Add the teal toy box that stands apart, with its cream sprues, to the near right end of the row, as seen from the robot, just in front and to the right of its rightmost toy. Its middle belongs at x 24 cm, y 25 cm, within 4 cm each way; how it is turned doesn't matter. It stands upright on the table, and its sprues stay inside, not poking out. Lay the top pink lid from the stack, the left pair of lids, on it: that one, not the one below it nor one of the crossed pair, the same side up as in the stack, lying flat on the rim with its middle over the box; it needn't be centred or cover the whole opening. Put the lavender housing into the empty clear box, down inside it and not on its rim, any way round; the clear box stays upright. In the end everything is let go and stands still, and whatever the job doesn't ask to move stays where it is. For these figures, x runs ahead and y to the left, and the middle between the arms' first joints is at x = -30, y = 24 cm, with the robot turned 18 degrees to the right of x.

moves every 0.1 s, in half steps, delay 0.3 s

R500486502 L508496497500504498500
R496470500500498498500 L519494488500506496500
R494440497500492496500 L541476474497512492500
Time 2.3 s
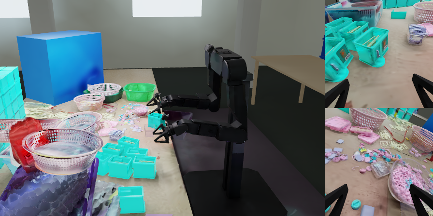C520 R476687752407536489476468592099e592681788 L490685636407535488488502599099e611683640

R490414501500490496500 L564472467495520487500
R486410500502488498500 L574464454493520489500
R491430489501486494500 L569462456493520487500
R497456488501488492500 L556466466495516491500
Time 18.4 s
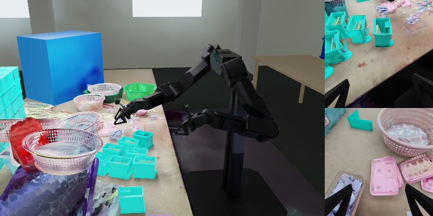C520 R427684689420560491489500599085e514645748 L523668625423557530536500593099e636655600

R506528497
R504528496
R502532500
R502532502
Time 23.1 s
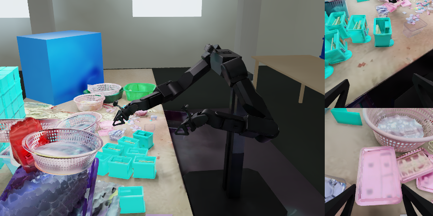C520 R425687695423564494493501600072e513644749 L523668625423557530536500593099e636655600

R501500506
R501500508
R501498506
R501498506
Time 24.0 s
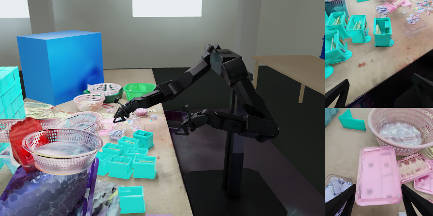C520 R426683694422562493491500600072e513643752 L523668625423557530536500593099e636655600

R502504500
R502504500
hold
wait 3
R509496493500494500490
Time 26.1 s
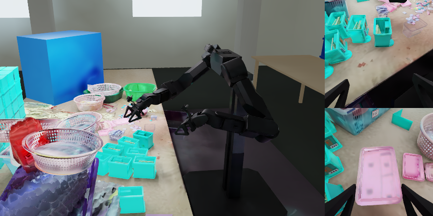C520 R449676676432561459447499585072e515646764 L523668625423557530536500593099e636655600

R555498458498472500490
R544492465498476500490
R546494465498476500490
R553496462498470498490
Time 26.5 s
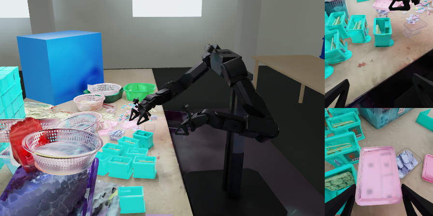C520 R462677667444562445429499570072e516648765 L523668625423557530536500593099e636655600

R544494465498476498490
R536498470498480500490
R540500464498476500490
R529512473498484498490
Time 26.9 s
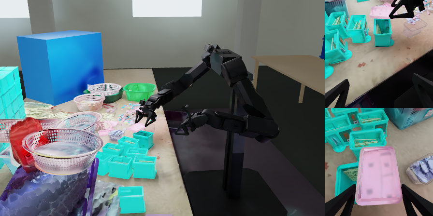C520 R471677661455562436418499557072e516648765 L523668625423557530536500593099e636655600

R508518485498494500490
R499524494
R494532499
R496528498e511516491
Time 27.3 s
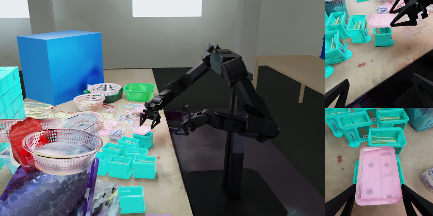C520 R478679657463561430411499546072e516648765 L523668625423557530536500593099e636655600

R498524498e511514491
R499514494
R494510495
R494510497500502496528
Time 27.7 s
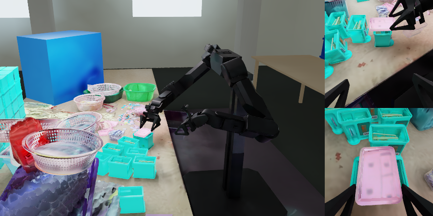C520 R478683657463561430411498545072e517649765 L523668625423557530536500593099e636655600

R494510497500502496528
R494510497500504496520
R496504496
R499500494
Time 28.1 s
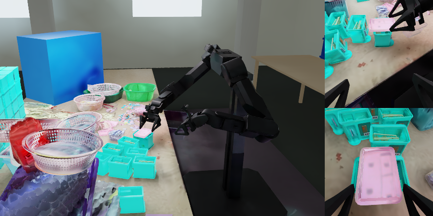C520 R478683656463561430411498545086e517649764 L523668625423557530536500593099e636655600

hold
hold
R497488508
R498478514
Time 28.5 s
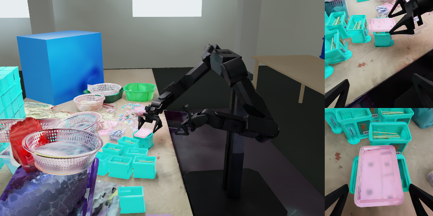C520 R478685656464562430411499545097e517650764 L523668625423557530536500593099e636655600

R497460524
R499442530
R494442532
R493444523495498506500
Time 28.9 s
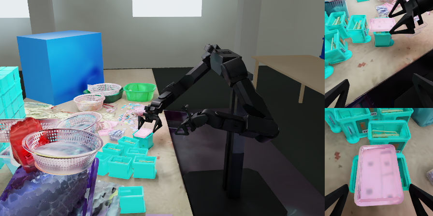C520 R478684657464563431411500546097e517650764 L523668625423557530536500593099e636655600

R497458510496498504500
R497472506
R496480504
R496482504
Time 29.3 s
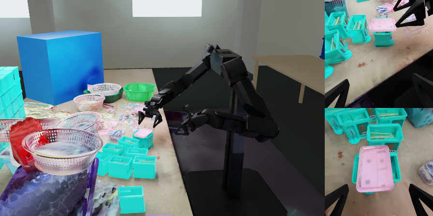C520 R478678661464563431411500546097e517648769 L523668625423557530536500593099e636655600

R496482504
R496486504
R498492502
hold
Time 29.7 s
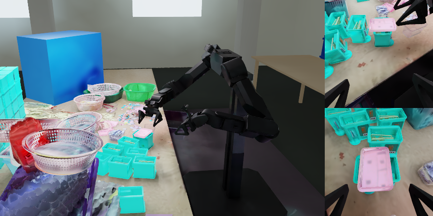C520 R478677661465563431411500546097e517648770 L523668625423557530536500593099e636655600

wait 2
R501500512502504498494
R502500520502508496494
R505504543505514491491
R511510562508522485495
